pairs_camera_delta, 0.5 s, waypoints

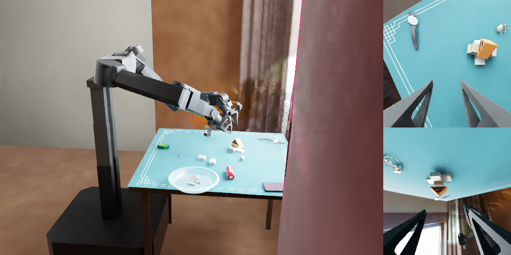R 180 11 1959, 53 55 65, -62 -27 74, 84. L 245 -13 2124, 40 92 1, -61 27 -74, 55. Camera 816, 0 -94 -34

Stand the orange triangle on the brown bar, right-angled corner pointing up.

done
